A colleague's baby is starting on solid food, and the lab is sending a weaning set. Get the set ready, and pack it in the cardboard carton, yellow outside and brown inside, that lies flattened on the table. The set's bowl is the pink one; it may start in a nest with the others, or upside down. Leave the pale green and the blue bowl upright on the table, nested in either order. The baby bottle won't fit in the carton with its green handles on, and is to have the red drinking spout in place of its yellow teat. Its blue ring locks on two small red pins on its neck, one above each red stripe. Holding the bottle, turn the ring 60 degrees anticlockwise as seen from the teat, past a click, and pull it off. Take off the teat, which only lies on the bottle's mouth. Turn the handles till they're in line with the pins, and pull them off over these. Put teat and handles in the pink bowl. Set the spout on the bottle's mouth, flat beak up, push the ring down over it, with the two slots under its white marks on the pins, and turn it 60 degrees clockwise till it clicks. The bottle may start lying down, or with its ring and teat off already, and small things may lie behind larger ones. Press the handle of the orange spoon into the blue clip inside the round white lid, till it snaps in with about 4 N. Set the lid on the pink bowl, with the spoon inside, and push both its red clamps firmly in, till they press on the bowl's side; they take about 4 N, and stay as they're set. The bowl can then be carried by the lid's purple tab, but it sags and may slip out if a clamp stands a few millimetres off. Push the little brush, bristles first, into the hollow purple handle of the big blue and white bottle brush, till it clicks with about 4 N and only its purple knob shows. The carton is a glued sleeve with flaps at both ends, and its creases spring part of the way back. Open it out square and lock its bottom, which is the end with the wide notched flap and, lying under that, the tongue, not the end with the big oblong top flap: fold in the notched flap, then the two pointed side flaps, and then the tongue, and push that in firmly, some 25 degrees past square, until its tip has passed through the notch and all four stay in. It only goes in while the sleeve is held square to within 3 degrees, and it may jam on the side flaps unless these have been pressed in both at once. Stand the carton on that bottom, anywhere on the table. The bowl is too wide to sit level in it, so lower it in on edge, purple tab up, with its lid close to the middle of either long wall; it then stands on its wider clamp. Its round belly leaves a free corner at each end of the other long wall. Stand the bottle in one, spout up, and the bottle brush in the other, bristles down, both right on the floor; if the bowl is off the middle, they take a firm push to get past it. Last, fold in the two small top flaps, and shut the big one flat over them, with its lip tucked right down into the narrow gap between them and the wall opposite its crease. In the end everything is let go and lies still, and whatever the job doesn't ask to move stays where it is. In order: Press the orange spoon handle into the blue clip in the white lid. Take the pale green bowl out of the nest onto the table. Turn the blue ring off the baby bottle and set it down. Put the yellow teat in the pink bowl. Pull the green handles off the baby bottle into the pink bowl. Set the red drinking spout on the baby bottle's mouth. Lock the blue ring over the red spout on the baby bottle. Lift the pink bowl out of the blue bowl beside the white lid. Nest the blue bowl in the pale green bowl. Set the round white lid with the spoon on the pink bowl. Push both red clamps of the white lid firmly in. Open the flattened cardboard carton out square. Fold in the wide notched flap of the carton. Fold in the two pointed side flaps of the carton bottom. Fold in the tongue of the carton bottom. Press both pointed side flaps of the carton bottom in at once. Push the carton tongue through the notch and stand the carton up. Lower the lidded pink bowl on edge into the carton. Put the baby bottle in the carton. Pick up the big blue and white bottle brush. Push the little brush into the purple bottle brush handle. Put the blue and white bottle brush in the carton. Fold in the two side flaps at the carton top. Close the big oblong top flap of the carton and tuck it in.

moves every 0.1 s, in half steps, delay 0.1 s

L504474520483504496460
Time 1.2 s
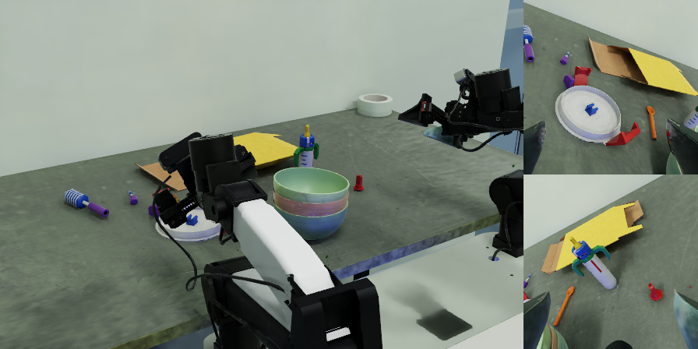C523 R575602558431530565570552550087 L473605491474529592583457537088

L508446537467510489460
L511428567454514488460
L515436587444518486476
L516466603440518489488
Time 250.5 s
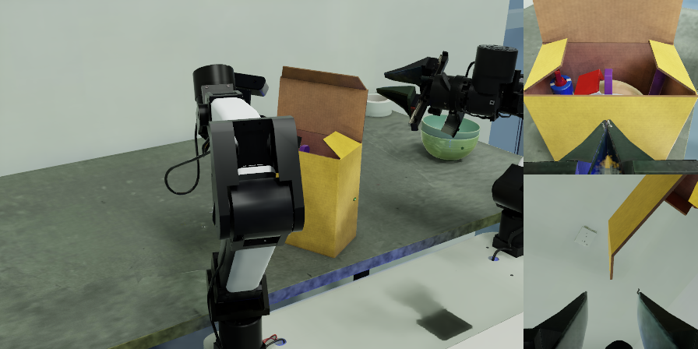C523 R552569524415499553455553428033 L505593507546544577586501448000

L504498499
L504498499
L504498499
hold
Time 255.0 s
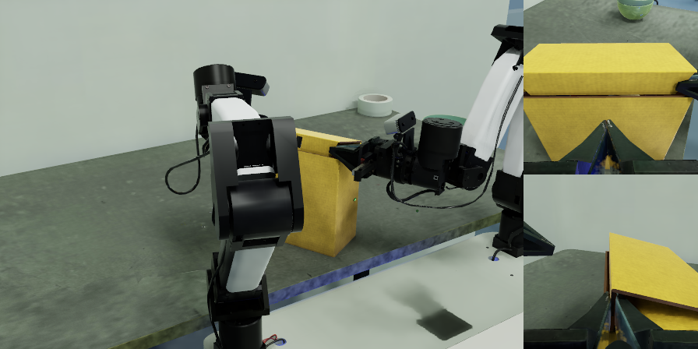C523 R529597510415498553553502585002 L505593507547543577585501448000

R500508502
R500508500
R500508500
R500508500 L510490516484500510500
R500508500 L519480533468500521500
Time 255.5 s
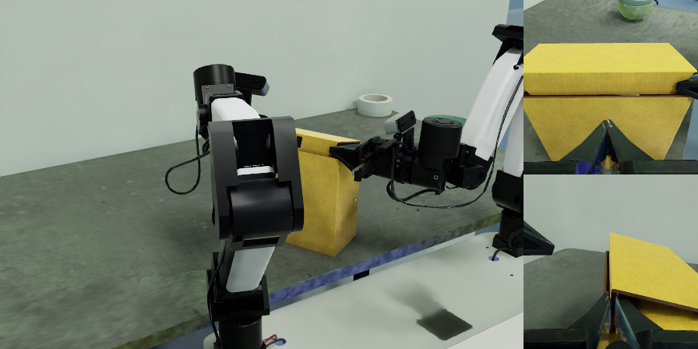C523 R529597511415499553553502585002 L506593507547545576585501447000

R500506500 L526478552450498533500
R500506500 L530484561439496540500
R500506500 L529516557448494534500
R500508500 L524542544460494525500
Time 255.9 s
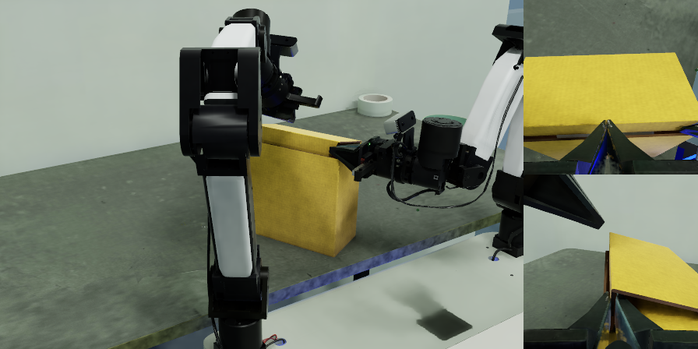C523 R529597511415499553553502585002 L513587519537572558583501445000

R500508500 L511554522476494513500
R500506502 L500550508491496506500
R500506502502500498514 L494530501
R500508500 L493524497495496503500
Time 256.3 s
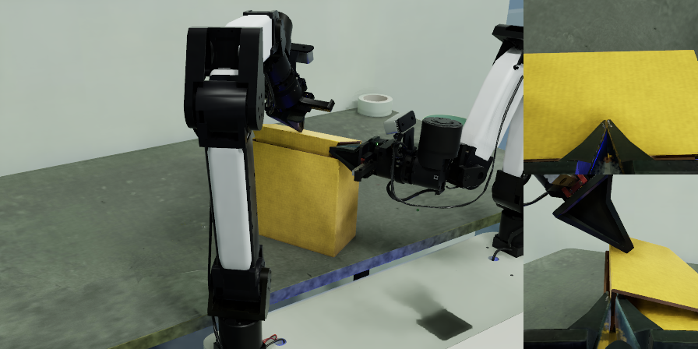C523 R529597511415499553553502585003 L516593524532580551584501445000

R500506500 L492522492491496504500
R500506500502500498492 L492520492491496504500
R500506502500502498491 L492520492491498504500
R500506500 L492520492491498504500
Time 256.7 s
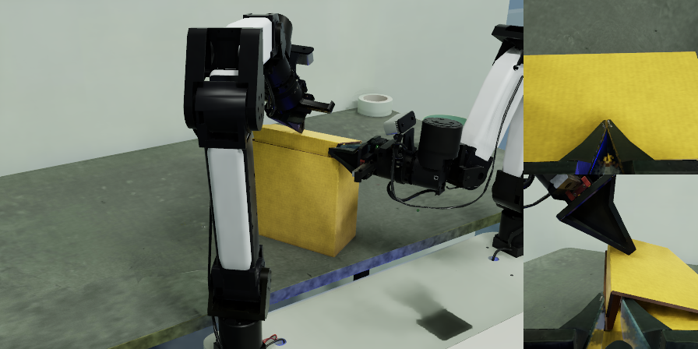C523 R529597510415499553553501585007 L516594524532580551584501446000

R503506503 L492518492493498504500
R501506504 L492518492493498504500
R501506504 L492518492493498504500
R503504503 L492516492493498504500
R503500503 L492516492493498504500
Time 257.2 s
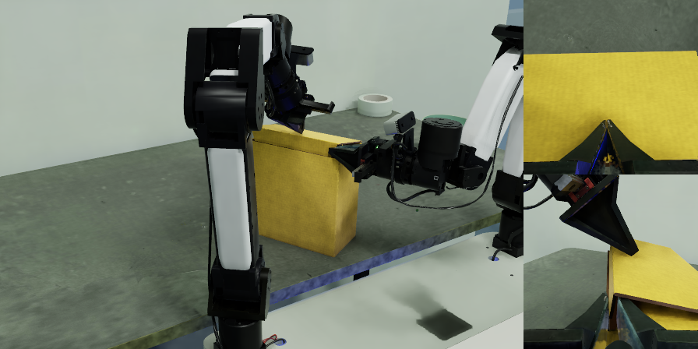C523 R529597510415499552552501585005 L516594524532580551584501446000

R523500491502502498505 L492518492493498504500
R544502476500502498505 L492518492493498504500
R574482494498502500523 L492520493495498503500
R592456517495504505521 L497516497
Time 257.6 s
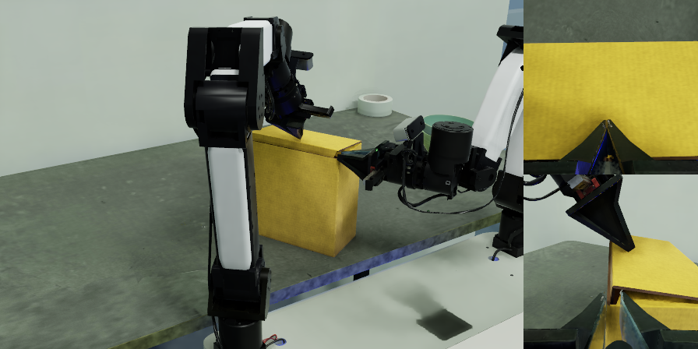C523 R535599507414501552552496586013 L516597523530582548584501446000

R584448527493504508511 L501512504
R571456525495502505500 L501516504
R540474514 L499522504
R513484505 L498528502
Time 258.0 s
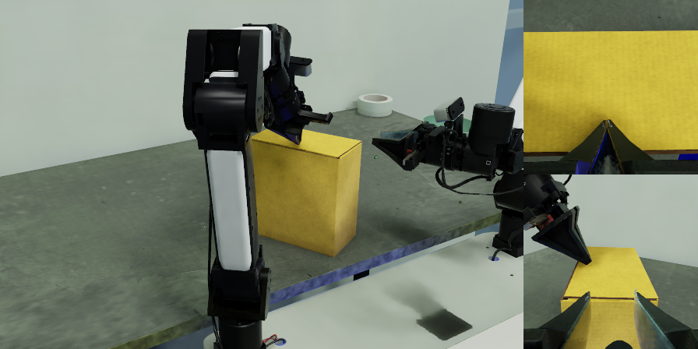C523 R550592511415500553553497585029 L515598522530581550584501447000

R502490500495500505500 L498526500
R500486500493500508500 L498524498495500503500
R500486502492500508500 L495500495493500504500
R500484502492500508500 L494476491493500504500
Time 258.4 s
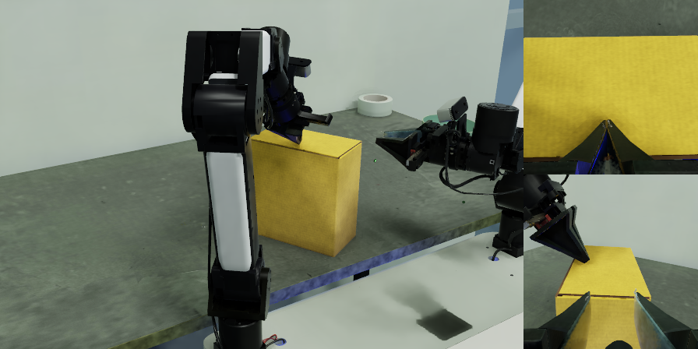C523 R551592512415501553553495584029 L516599523532580552584501446000

R500488500493500506500 L481462471505500497530
R500492500495500503500 L472446455526500486530
L462446441551504470521
L456456430567506461500
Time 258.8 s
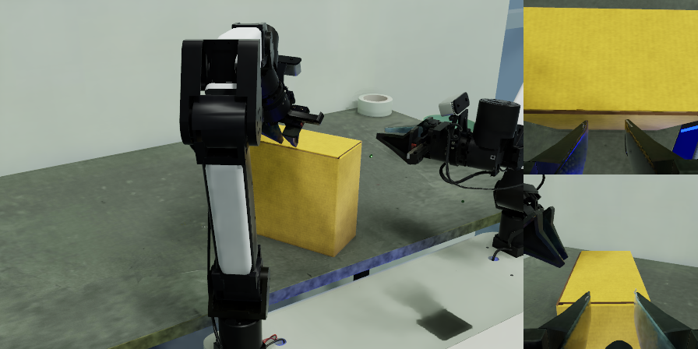C523 R551590512415500553553500585029 L509596514532578554586500449028

L463460436566508463500
L474456448561510470500
L492460475542512485500
L505464495525512494500
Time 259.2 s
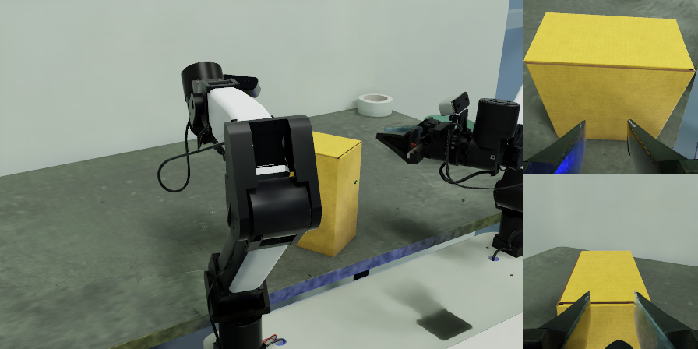C523 R551590512415500553553500585029 L501595501544551574587497450030

L508468507518508500500
L506472507515506501500
L505472505515504503500
L507472505515504501500
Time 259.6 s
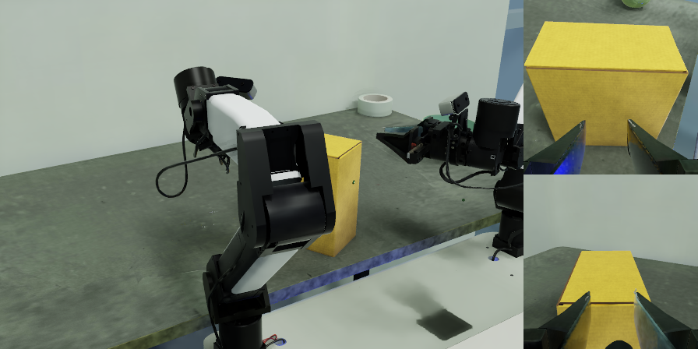C523 R551590512415500553553500585029 L501594501546547575586497449030

L505476505511504502500
L503486503506502501500
L502492502
L502496500
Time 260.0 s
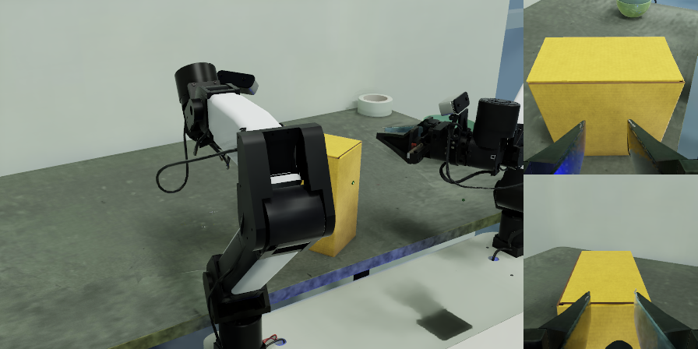C523 R551590512415500553553500585029 L501591501547543577585501447030

hold
hold
hold
hold
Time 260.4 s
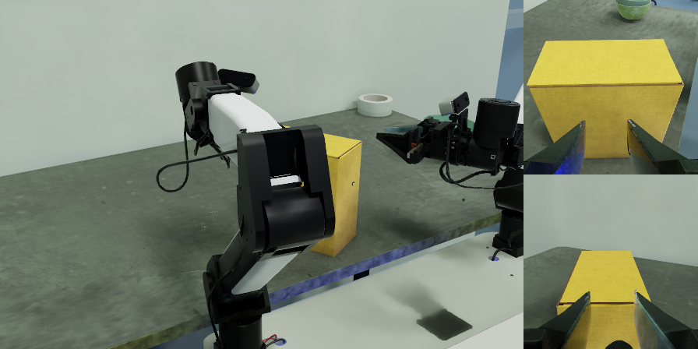C523 R551590512415500553553500585029 L502591501547543577585501447030

hold
hold
hold
hold
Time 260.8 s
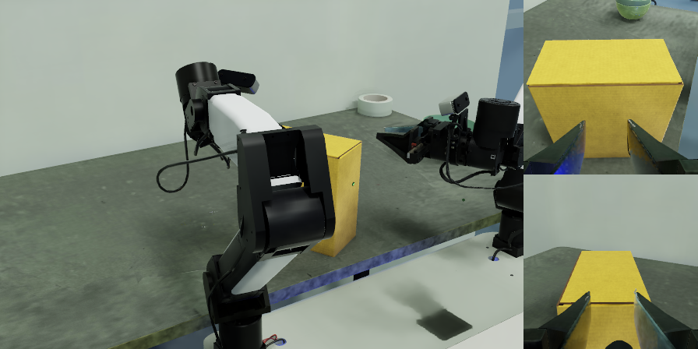C523 R551590512415500553553500585029 L502591501547543577585501447030

hold
hold
hold
hold
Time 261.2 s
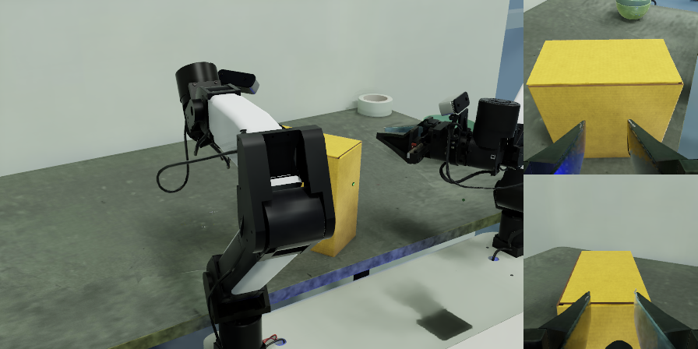C523 R551590512415500553553500585029 L502591501547543577585501447030

done
